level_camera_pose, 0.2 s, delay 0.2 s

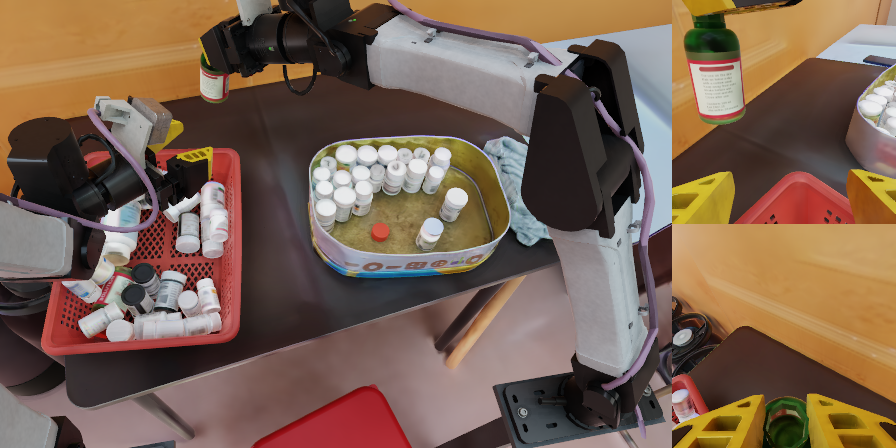R -127 423 541, -80 42 44, 53 14 83, 21. L -155 496 425, 65 15 75, 76 1 -66, 57. Camera 640, 7 85 52, 100 -8 0
R468606385420542544553514583021 L461624356565515575576501434057

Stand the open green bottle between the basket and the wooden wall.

R462618393435552555565501576007 L462623353568515572572503431058
